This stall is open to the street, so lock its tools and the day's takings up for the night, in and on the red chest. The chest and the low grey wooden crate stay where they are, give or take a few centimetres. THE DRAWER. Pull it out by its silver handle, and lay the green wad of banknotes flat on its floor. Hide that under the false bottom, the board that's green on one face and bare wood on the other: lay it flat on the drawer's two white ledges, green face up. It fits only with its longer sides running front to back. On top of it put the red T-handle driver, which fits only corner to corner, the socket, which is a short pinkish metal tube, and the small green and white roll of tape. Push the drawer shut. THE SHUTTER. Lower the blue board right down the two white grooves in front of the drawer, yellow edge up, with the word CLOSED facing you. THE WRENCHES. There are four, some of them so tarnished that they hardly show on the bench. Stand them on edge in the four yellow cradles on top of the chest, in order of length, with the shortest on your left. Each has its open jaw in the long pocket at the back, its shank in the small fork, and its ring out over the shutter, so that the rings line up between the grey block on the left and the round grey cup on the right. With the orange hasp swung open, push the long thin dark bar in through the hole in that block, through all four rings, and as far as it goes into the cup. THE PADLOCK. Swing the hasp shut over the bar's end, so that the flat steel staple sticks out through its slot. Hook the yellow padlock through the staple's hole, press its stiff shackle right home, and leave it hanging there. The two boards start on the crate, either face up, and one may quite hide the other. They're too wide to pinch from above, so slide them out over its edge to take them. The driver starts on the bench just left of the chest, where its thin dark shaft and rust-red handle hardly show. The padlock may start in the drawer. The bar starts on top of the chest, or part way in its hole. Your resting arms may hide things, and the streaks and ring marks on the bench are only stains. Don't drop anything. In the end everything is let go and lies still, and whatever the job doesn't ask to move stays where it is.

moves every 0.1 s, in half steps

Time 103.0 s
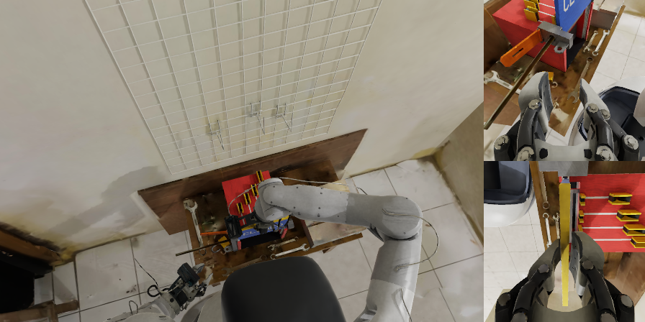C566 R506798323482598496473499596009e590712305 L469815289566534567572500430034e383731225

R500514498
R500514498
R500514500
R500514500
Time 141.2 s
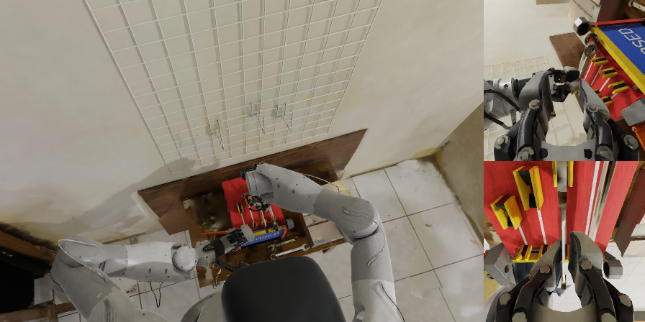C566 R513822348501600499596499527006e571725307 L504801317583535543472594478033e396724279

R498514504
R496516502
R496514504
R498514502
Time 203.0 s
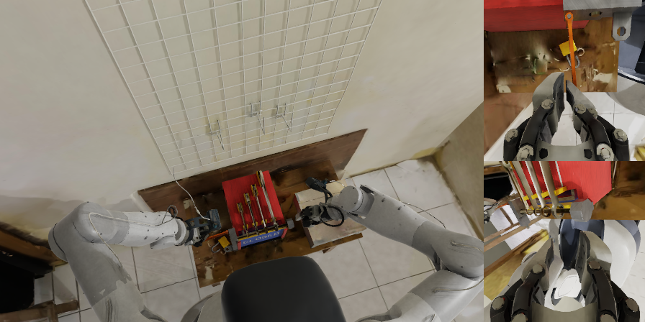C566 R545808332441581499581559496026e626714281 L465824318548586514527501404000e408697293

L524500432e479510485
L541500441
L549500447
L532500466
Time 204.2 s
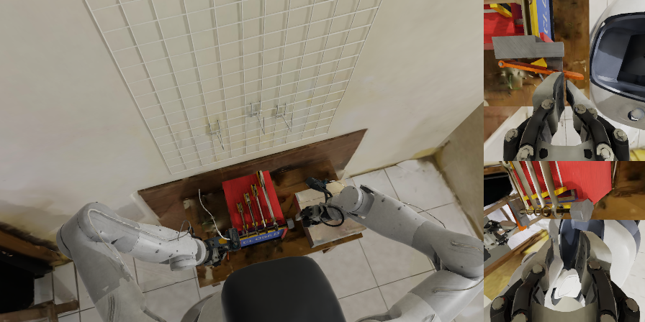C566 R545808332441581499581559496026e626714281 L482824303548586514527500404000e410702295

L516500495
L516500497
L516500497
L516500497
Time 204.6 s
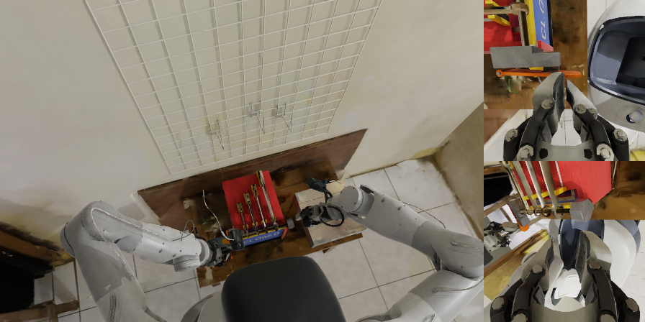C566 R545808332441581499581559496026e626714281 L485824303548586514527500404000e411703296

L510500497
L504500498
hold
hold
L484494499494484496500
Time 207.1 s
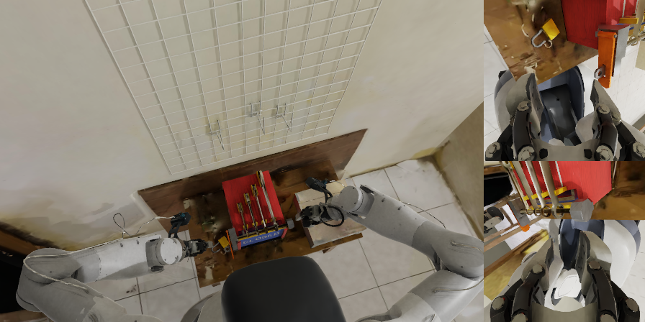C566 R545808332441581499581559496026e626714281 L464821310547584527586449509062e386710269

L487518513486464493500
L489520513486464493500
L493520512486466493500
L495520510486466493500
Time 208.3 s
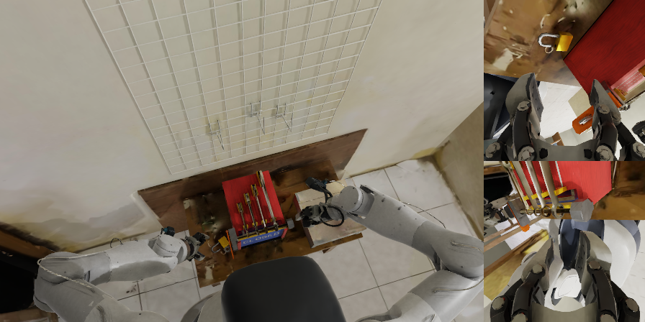C566 R545808332441581499581559496026e626714281 L462834315539587531540454580062e389723269

L503532510486466493500
L500534508486464493500
L502532508486466493500
L504532506484466493500
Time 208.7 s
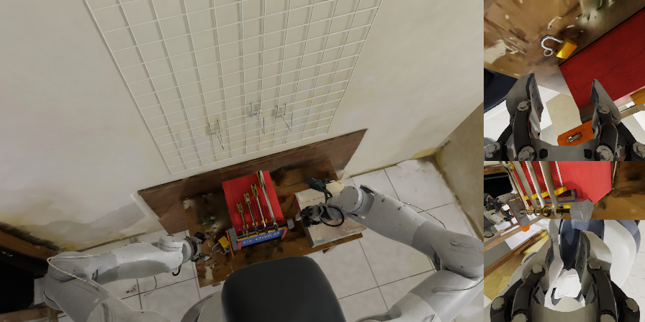C566 R545808332441581499581559496026e626714281 L463841316536588529512464593062e392729271

L505532510486464493500e512538493
L507530510486464493500e514538491
L506530508486464493500
L511528511486466493500
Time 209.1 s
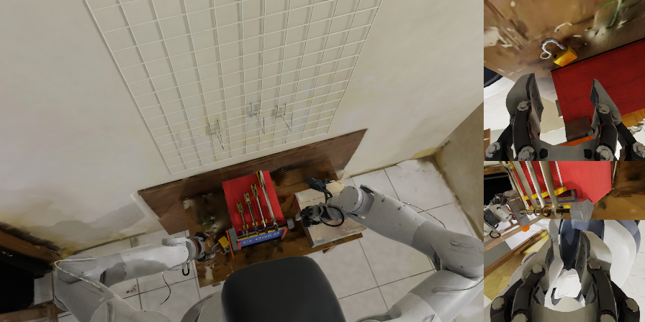C566 R545808332441581499581559496026e626714281 L465847318534590528486475596062e395736270

L515528511484466493500
L519528513486464495500
L521528515486464495500
L523526511486468493500
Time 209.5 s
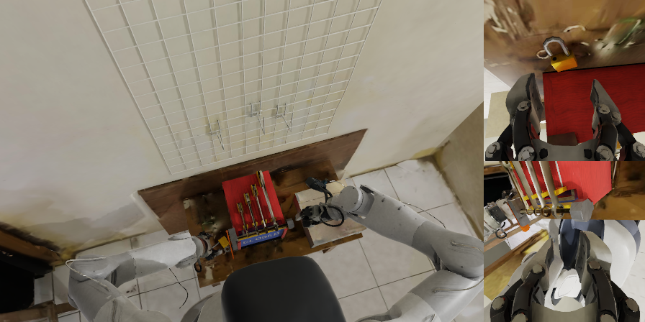C566 R545808332441581499581559496026e626714281 L469852319532591526464487592062e399741271

L519522513490472495500e522534495
L515518509492478496500e518530493
L512514507492482496500
L508512508494484498500
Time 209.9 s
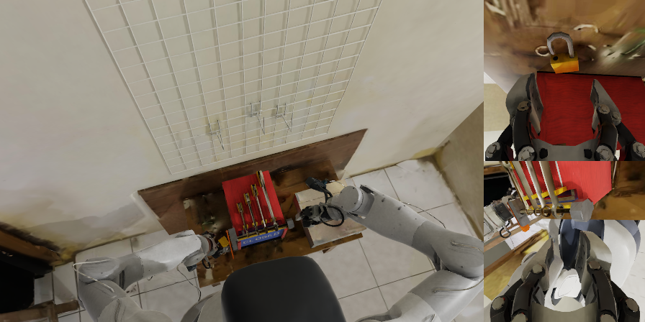C566 R545808332441581499581559496026e626714281 L473856321532592525449495586062e403746271

L506510508496486498500
L508510506494488498500
L506510506494488498500
L506508508496488498500
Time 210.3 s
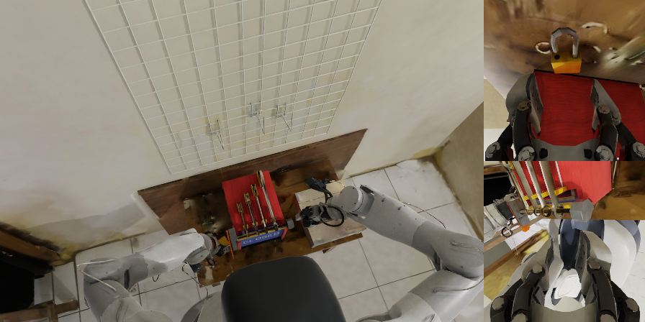C566 R545808332441581499581559496026e626714281 L475858322531592524440500580062e406749271

L500506504498494500500
L498504502
L494502502
L496502500
L496502500
L496502500
L496502500
L496502500
L496502502
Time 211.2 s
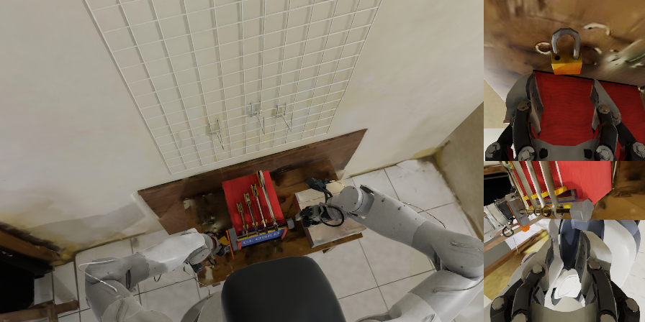C566 R545808332441581499581559496026e626714281 L476858322531592524439500579062e406750271

hold
hold
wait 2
L506512508500498502491
L513522511500498502491
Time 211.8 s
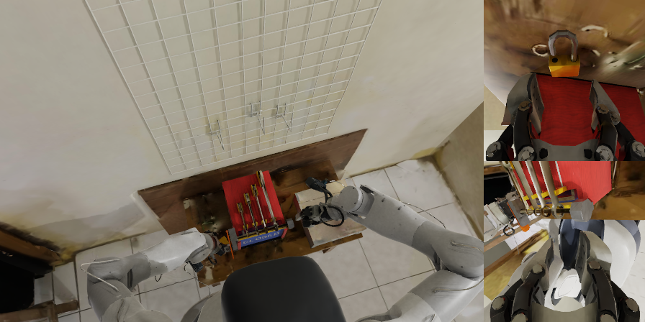C566 R545808332441581499581559496026e626714281 L476859323530592524438500579060e407750271

L515522511498498500494
L511520509
L509516510
L508514506
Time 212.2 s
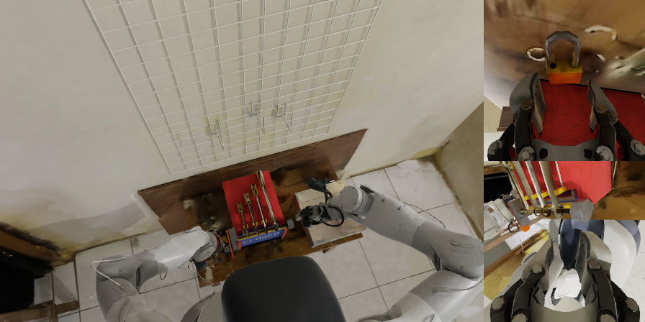C566 R545808332441581499581559496026e626714281 L478864325530593523438500578054e412753273

L506510504
L506510504
L508512504
L508514504
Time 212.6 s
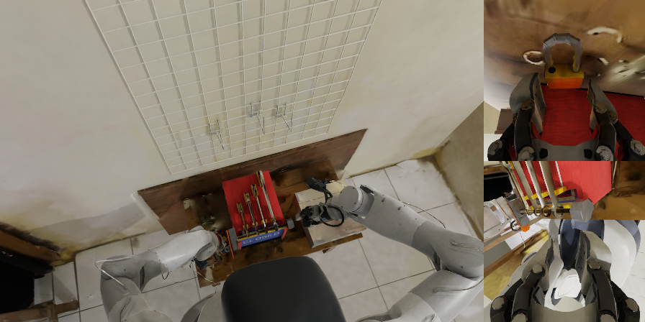C566 R545808332441581499581559496026e626714281 L479866326530593523438500578054e414754273

L504508502
L502504500500498500460
L500500498500498500460
L500500498500500500460
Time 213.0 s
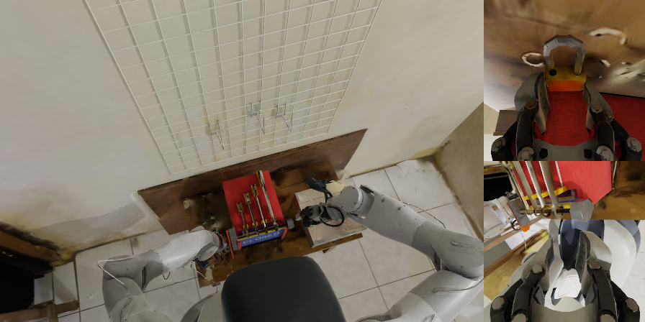C566 R545808332441581499581559496026e626714281 L480867326529593524437500578043e415755274

L500500498500500500460
L500500500500500500460
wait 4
R477498489494510496500 L490486497510512505490
R453498479488520495500 L478472493521524511490
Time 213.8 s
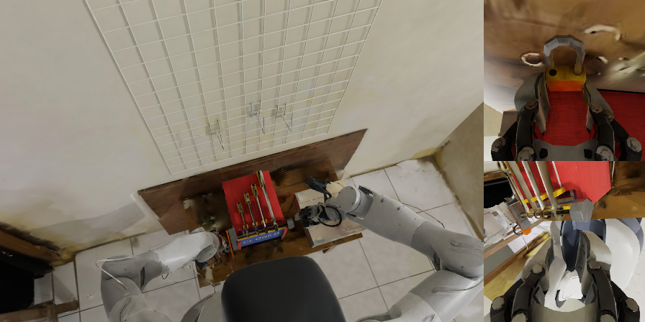C566 R542808331443582501582557489026e626715281 L479865326528592527442494581043e413754273

R436496470486520495500 L469464486525528511490
R436498468486520493500 L469464482525528511490
R436498470486520495480 L471466476523528511490
R436496468486520495480e481528519 L474466475523528511490
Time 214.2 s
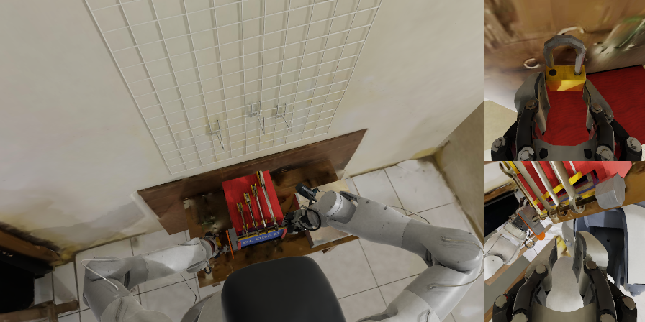C566 R531807326447585501581551469011e622716285 L472858322527589538461474589043e405748271

R438498470486520493489e479532519 L479466477525528511490
R434496470486520495500 L483468479525528511490
R436496470486520495500 L487470481523528511490e471482480
R438496470486520495500 L487470483523528511490e473484480
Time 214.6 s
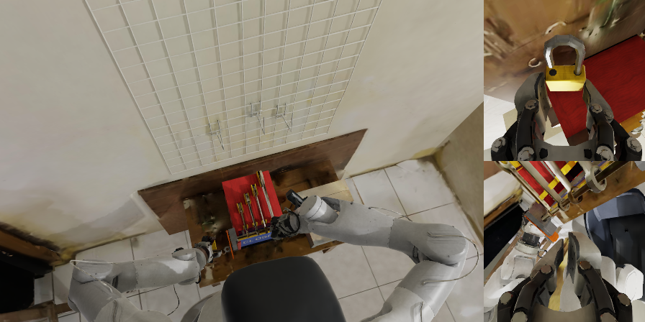C566 R519807320452588501576542451003e617721290 L469851319529583548484455588043e399743269

R436498470486520495500 L487472483523526511490
R436498470486520495500 L487474481523526513490
R438498470486520495500 L489476485523528513490
R438496472488520495500 L491476486523528511490
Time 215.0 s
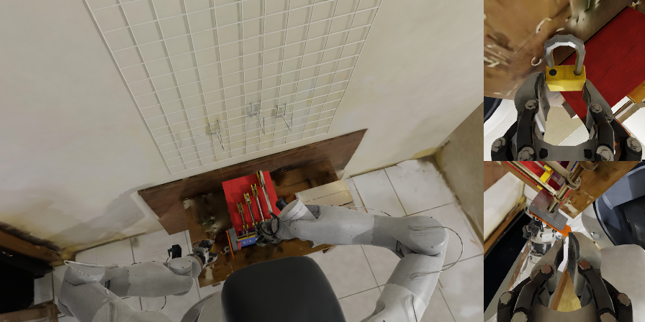C566 R507807315456590499568533435003e608725296 L468846316533576556506440580043e395740267

R438496474488520495500e442502534 L493480486523526511490
R438498476486522495500e440504532 L495482486523526511490
R441498477488522493500 L495484486523528511490
R440498475488522493500 L493484488525528513490
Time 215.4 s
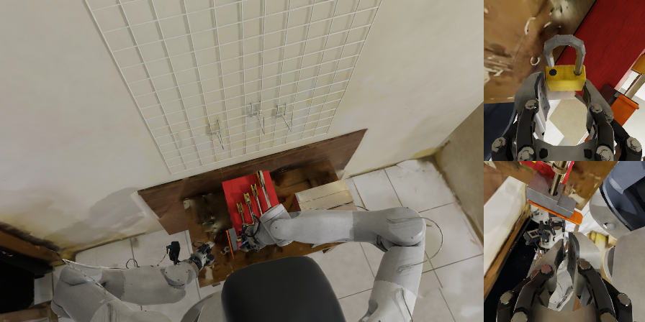C566 R495806309460591497557522421003e596726302 L468842314539569561526428564043e393738266

R438498474486520493500 L493486488525526513490e491496485
R438498476486522495500 L495488486523526511490e491498485
R461498488494512498500e464520506 L493490486523526513490
R488500497e490516499 L491490488523526513490
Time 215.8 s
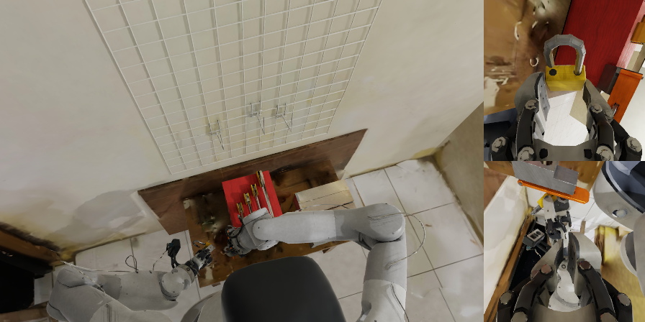C566 R486806305462592494549515414003e587729304 L468839311546561564544421543043e392737264

L493490490523526513490
L494490492525526513490
L496492492525526513490
L493494490523526513490
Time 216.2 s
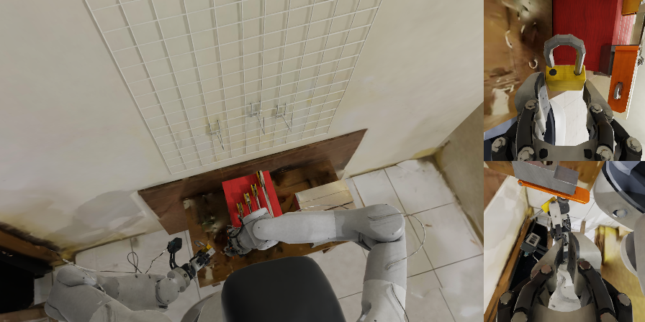C566 R486806305462592494549515414003e587729304 L468837309553554565556420521043e391736264

L494494492525526513490
L494494492525526513490
L498496492523528513490e496500492
L500496494523528513490e496500492
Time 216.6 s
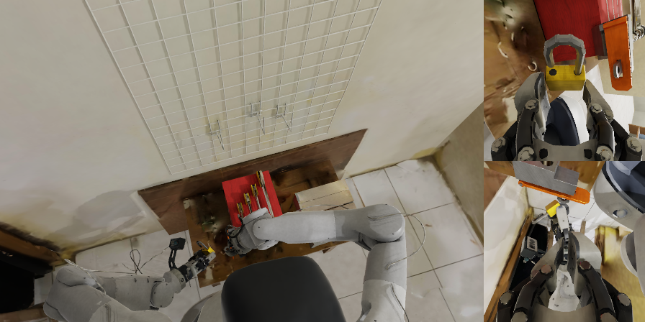C566 R486806305462592494549515414003e587729304 L469835306564547561565424491043e391736264

L496496496525526513490
L498496496525526513490
L500498494525526513490
L506496496525526511490
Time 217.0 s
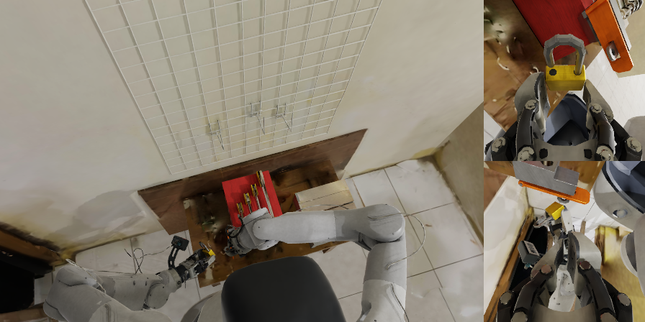C566 R486806305462592494549515414003e587729304 L469835304572542556566434464043e391736264

L508496496523526511490
L506496498525528513490
L508496498525528513490
L508498498525526513490
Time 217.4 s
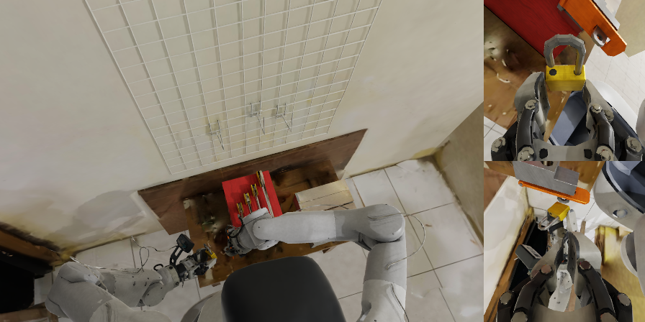C566 R486806305462592494549515414003e587729304 L471834303579540547562448441043e392735266

L510498499525526513490
L508498500525528513490
L510498501525528511490e502500504
L510500503525528511490e504502504
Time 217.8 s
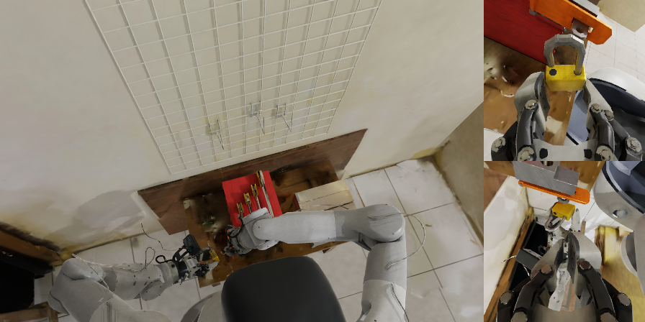C566 R486806305462592494549515414003e587729304 L473834302584539537551466421043e393735268

L512500505525526513490
L514500505525526513490
L510498505514516507490
L508500506512514505490
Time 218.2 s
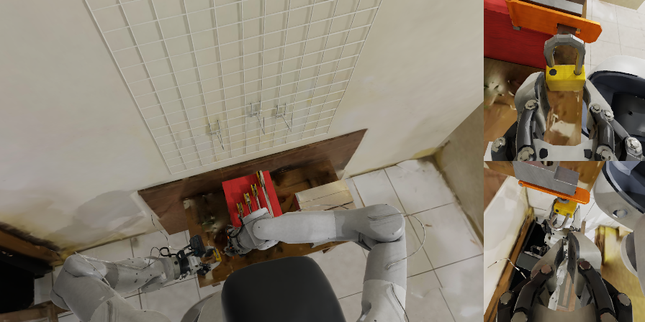C566 R486806305462592494549515414003e587729304 L475834302587540529539481410043e395735271

L510502501519520509490
L510500503516516507490
L510500505517518509490
L510502503523526511490
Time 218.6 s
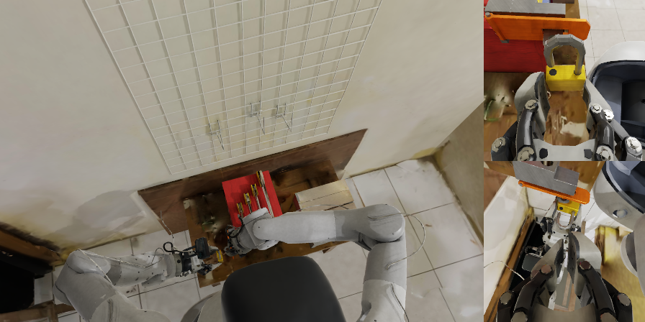C566 R486806305462592494549515414003e587729304 L477835302588542522526495404043e396734273

L508500506514516507490
L502500506
hold
hold
